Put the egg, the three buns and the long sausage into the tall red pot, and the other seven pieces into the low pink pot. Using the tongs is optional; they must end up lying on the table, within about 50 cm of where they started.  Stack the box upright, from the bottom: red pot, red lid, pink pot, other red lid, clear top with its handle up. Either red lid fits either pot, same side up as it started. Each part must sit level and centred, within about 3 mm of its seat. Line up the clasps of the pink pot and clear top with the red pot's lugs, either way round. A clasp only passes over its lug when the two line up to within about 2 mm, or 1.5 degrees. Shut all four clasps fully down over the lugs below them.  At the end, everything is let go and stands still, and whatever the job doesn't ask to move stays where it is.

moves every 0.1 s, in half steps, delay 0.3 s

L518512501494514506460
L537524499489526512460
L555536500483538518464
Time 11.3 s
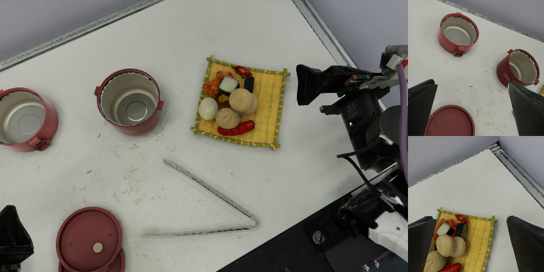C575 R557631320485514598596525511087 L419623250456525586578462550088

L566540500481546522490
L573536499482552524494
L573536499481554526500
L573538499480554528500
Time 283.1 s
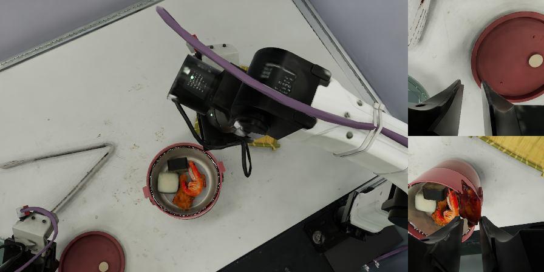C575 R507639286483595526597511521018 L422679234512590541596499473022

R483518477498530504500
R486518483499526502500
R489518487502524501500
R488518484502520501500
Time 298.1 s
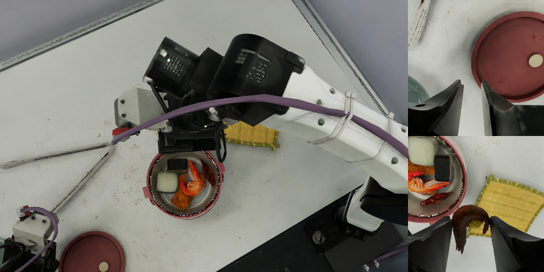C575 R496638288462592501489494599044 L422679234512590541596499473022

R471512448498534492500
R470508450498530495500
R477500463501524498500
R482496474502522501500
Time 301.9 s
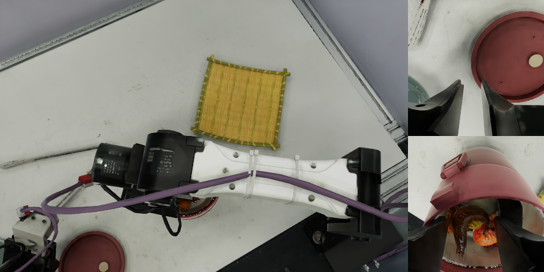C575 R486661267481598505519499598055 L422679234512590541596499473022

R499486502
R500462500500498504500
R500440500500498504500
R526418512502506508500
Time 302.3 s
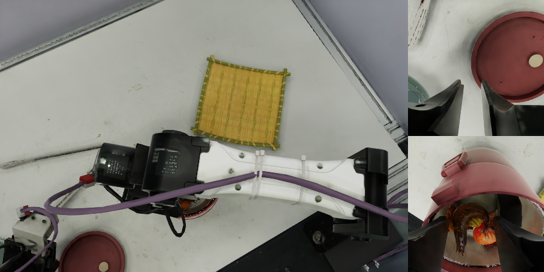C575 R487659267478597505519499598054 L422679234512590541596499473022

R550410525503516511500
R585446537503524504500
R599470547504530500500
R600498550504532497500
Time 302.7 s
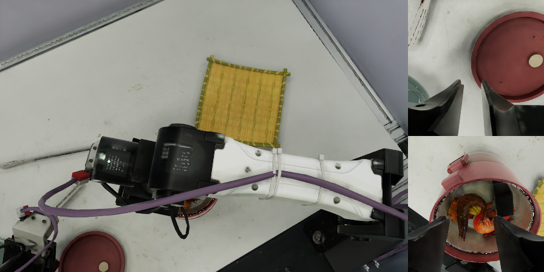C575 R486650268472596506520499598054 L422679234512590541596499473022

R564512537504524497500
R552514538504524500500
R550512541505526503500
R565512549506530506500
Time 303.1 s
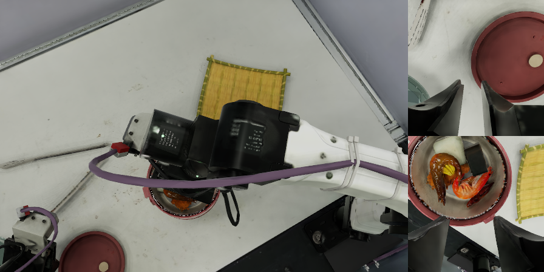C575 R502643274470595512533499595054 L422679234512590541596499473022

R551506544506524506500
R550502543506524506500
R550506543506524506500
R565516549505528503500
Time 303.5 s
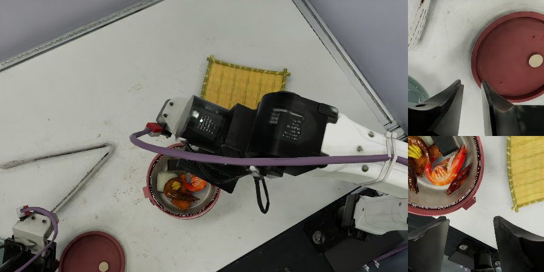C575 R512645279471594516544498590054 L422679234512590541596499473022

R553512540504524502500
R552506542505524503500
R552506542505524503500
R567514548504526502500
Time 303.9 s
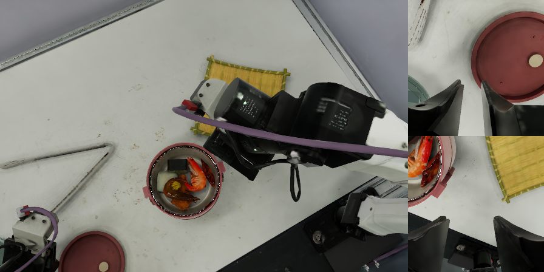C575 R522645284470593522555497584054 L422679234512590541596499473022

R555512541504522502500
R553510540504520502500
R553510540504518502500
R565514547504522502500
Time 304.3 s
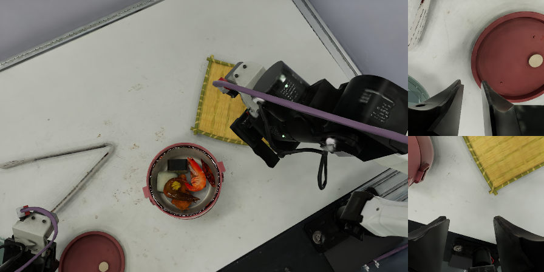C575 R533644290471591529566498575054 L422679234512590541596499473022

R551512539502516501500
R549510536501514503500
R544510536501512503500
R548514537499512502500
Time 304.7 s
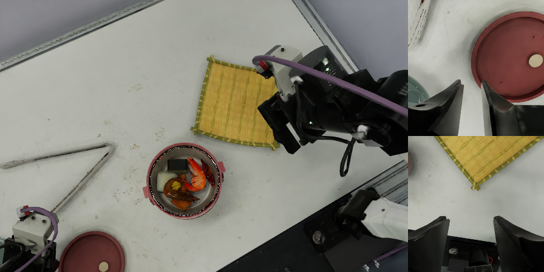C575 R544645296473589536576497565054 L422679234512590541596499473022

R544512533499512502500
R527510526499504502500
R518510521499502502500
R514510521499502502500
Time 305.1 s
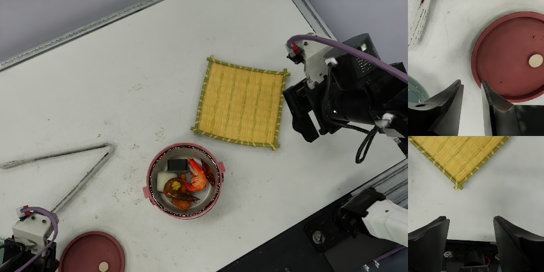C575 R553645301476588540583498556054 L422679234512590541596499473022

R512510520
R510510519497502501500
R509510516
R509510516497500501500
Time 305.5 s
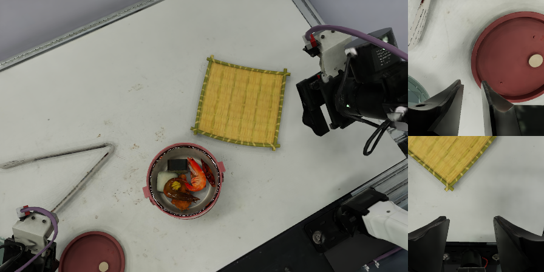C575 R557645303476587543586498552054 L422679234512590541596499473022

R509510516497500501500
R508510515497500501500
R501510514
R496510511
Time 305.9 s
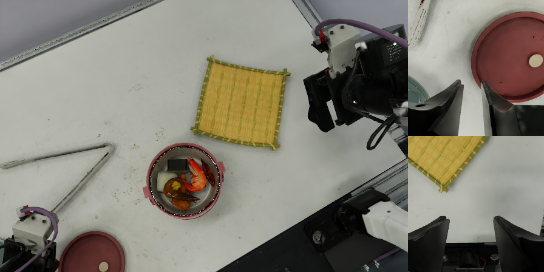C575 R560645305478587544587498549054 L422679234512590541596499473022

R493510510
R493510508
R493510508
R493510508
